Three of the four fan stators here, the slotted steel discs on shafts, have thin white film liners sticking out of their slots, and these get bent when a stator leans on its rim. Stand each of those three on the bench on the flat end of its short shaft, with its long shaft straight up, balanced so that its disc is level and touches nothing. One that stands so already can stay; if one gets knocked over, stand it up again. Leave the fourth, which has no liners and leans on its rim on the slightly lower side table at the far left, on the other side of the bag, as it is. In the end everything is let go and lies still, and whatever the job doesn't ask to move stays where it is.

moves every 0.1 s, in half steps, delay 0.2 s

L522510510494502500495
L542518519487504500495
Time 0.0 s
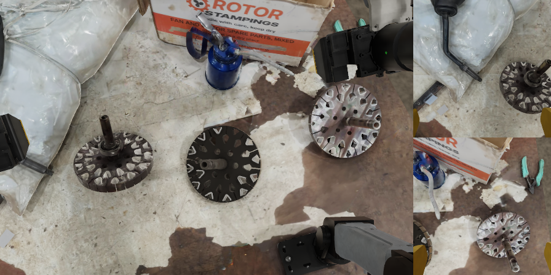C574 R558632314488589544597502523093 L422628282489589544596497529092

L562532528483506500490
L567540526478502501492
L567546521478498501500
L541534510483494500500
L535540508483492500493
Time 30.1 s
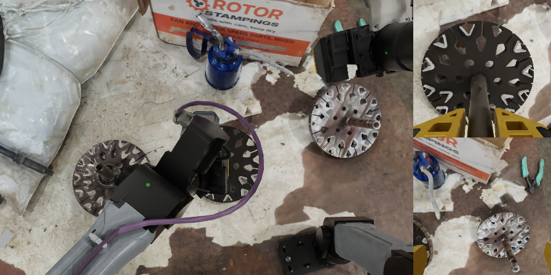C574 R558632314488589544597502523093 L504675285531590532595471490018

L528498518479498535500
L523500514482496532500
L516504510484496526500
L507504505489496519500
L506506502492496516500
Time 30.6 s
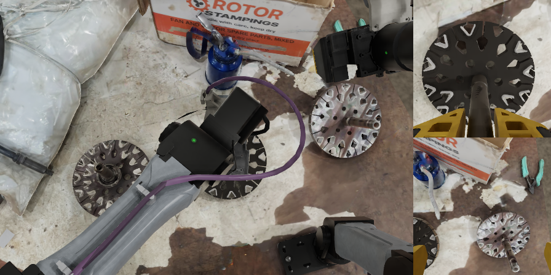C574 R558632314488589544597502523093 L510674289515597521599487491018

L506508502492496516500
L509510505491496520500
L509510505489496519500
L508512507489496519500
L505512504492496516500
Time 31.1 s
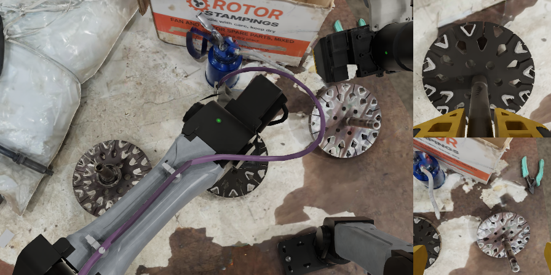C574 R558632314488589544597502523093 L512674291508598517599493492018

L502512501493496513500
L497512497496496511500
L498512495497496509500
L498512495497496509500
L497512497497498508500
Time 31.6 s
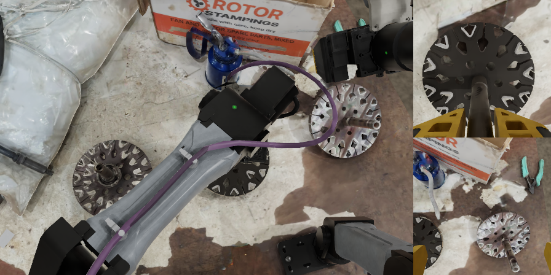C574 R558632314488589544597502523093 L514674292505599515600496492018

L497512497497498508500
L498512495497498508500
L498512495497498509500
L498512495497498509500
L498512495497498509500
L497512497497498508500
L497512497497498508500
L497512497497498508500
L498512495495498507500
L497512497497498508532
L497512497498498506532
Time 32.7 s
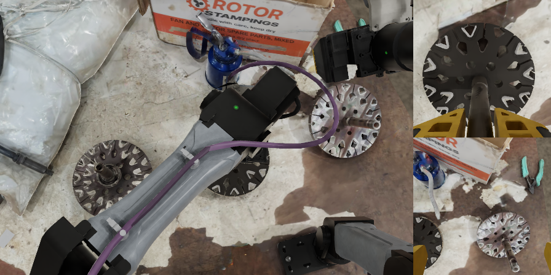C574 R558632314488589544597502523093 L514674292504599515600497493024

L497508497498498506519
L494498498
L494498498
L496498499
L496452494505498504500
L495406490511498504500
L493366489525496507507
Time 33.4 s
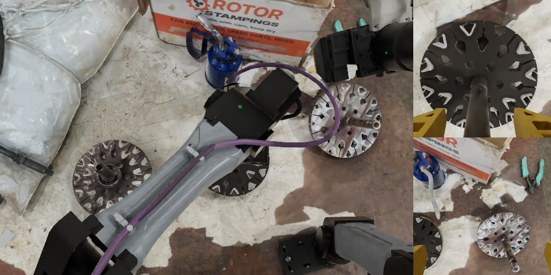C574 R558632314488589544597502523093 L514675292503599513600498492049

L486350486537496509507
L473360480544494513507
L464362481550494514500
L463396491541492510500
L464430500527490507500
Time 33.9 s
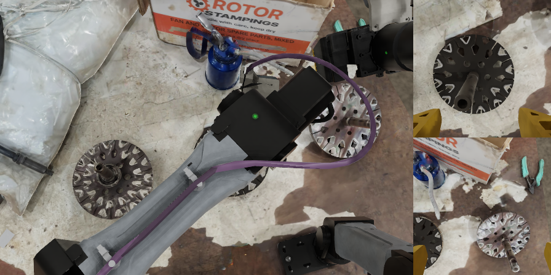C574 R558632314488589544597502523093 L518654290501595532599503490059

L466456505517490506500
L473466503512492502500
L476466502510494501500
L478468501511494500500
L478468501509494499500
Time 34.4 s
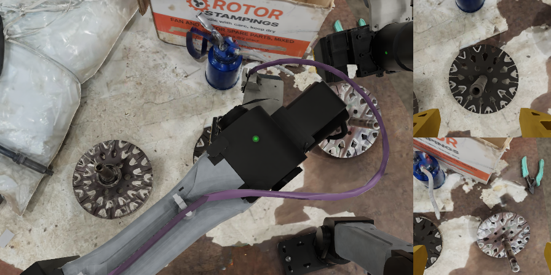C574 R558632314488589544597502523093 L516649289497592540599507492059

L480468502509494499500
L479468499509496499500
L481468500509496499500
L480468502509496499500
L479468499509496499500
L479468499508496501500
L479468499508494501500
L479468499508496501500
L480468502509496499500
L480468502509496499500
L481468500509496499500
L481468500509496499500
L481468500509496499500
L481468500509496499500
L481468500509496499500
L479468499509496499500
L481470500507496498500
L485474499505496498500
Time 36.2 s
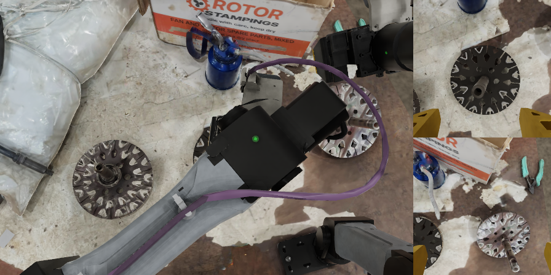C574 R558632314488589544597502523093 L515648289497591541599507493059

L489482500
L493486502
L493486502
L496486501
R514510484501502503495 L496486501
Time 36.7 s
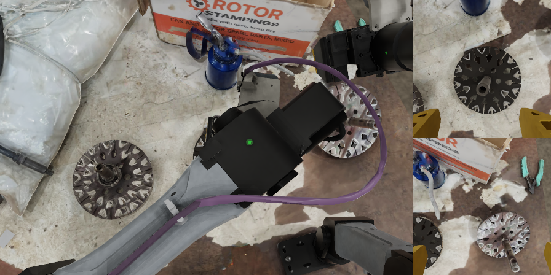C574 R558632314488589544597502523093 L514647289496591541599507493059

R530520468501502503495 L495486502
R543532450502502505490 L493486502
R547532445509500505493 L495486502
R542532447511496506500 L495486502
R536536451511492506494 L495486502
R534542459511490506494 L495486502
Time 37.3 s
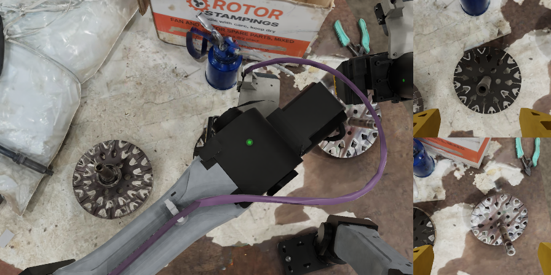C574 R567639303489590542599505516082 L514647289496591541600507493059

R531546460511490504500 L496486501
R530550464511488504492 L496488501
R528550468513488505492 L496490501
R525548473513486505500 L496492501
R512534485514486503500 L496492499
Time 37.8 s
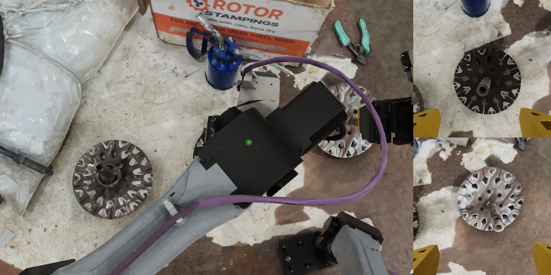C574 R576650293487589543599509511070 L514646289496591542600507493059

R503530499515484501491 L496492499
R497528508513486500491 L496492499
R499530510513490500495 L496492501
R500526511511494500500 L496492499
R503520510511496500500 L498492499
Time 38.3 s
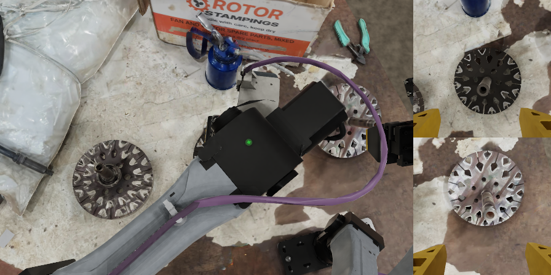C574 R579659290484588544598511515061 L514646289496591542600507494059

R501514509510496501500 L498494499
R501512509510496501500 L498494499
R499514508510496501500 L497494501
R498514506508496503500 L497494501
R498512506508496503500 L498496499
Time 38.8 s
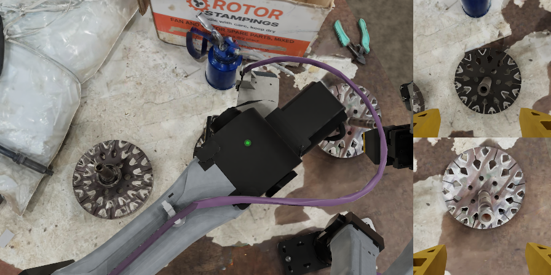C574 R580664290484588546598510515061 L514646289496591542600507494059

R498504506508496501500 L500496500
R496502505508496503500 L498496499
R494500504508498503500 L497496501
R494500504506498502500 L498496499
R492500504506498502500 L498496499
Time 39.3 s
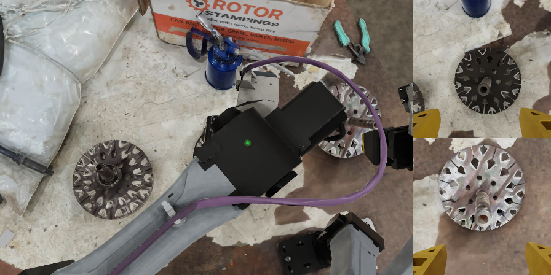C574 R581665291484587546598510515061 L514645289497591542600507494059

R492498504506498502500 L498496499
R493498502505498504500 L497496501
R493500502505498504500 L497496501
R491500501505498504500 L498496499
R493500502505498504500 L498496499
R493500502505498504500 L498496499
R491500501505498504500
R491500501505498504500
R493500502505498504500
R493500502505498504500
R493500502505498504500
R493500502505498504500
R491500501505498504500
R493500502505498504500
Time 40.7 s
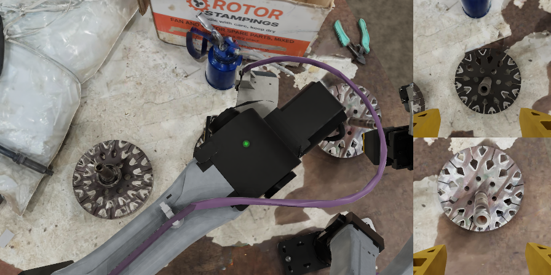C574 R581665291484587547598510515061 L514645289497590543600506494059

R495498502
R497498503
hold
hold
R494524517503498499500 L482500498
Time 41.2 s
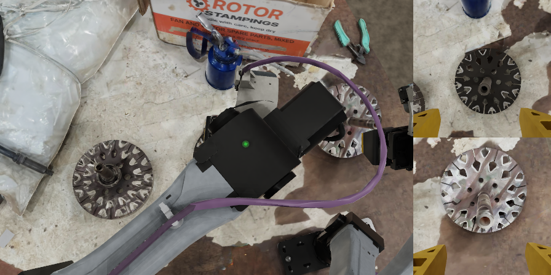C574 R580666291483586548598511516061 L514645289497590543600506494059

R490548535503496497500 L463498496500496500500
R490556541 L454500492
R496544541504502495500 L433506491497494501500
R509534539505508493500 L422514492495494502500
R511534536502508494500 L414516491493494502500
R510524527499508496500 L418512492494496498500
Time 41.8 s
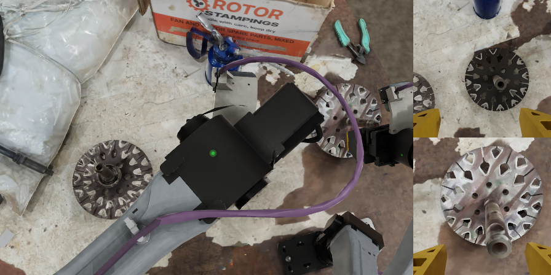C574 R577675296481585549597511520061 L501642287495590544600506500059

R510512519499506496500 L423512490495498496500
R511504510499506496500 L427512489493500495500
R509504505499506497460 L431512491493500495500
R508506503497504497460 L432512493493502495500
R506506502496504499473 L433514491491502495500
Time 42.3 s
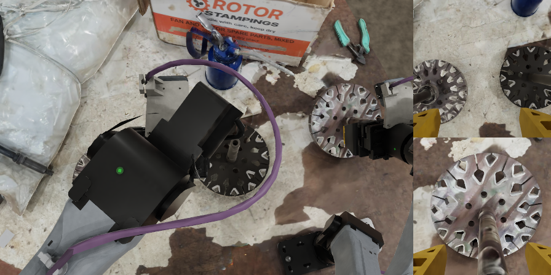C574 R578677299482585550598509519040 L482640285492590544600504509059

R506506502496504499491 L433514491491504495500
R504506501496504499495 L433512491491504495500
R504506501 L432514489489504494500
R504506501 L434514489489506494500
R504506501496504499506 L434514489487508493500
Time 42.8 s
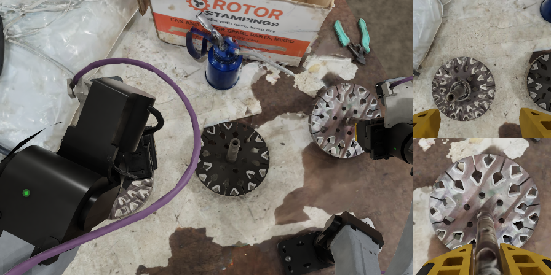C574 R578677299483585551598509519017 L464637283491590543599502517059

R504506501 L440514489487510493500
R504506501 L467518492489512494500
R504506501 L479516495489514494500
R502506501 L484512497492514493500
R502506501 L479512499493510491500
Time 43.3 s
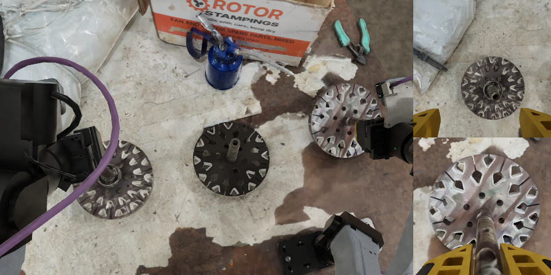C574 R578677299483585551598509518017 L449636281489591541598502521059

R502506501 L483508500494510492500
R502506501 L490506503496510492500
R502506501 L496504505498512493500
R502506501 L497500508499510491500
R502506501 L499500508501510492500
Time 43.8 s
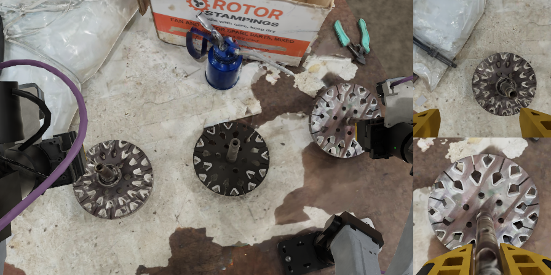C574 R578677299483585551598509517017 L442637279489592537597503523059

R502506501 L499500510501508492500
R502506501 L499502510499510491500
R502506501 L503502510499510491500
R502506501 L509504512501510492500
R502506501 L514508514499510491500
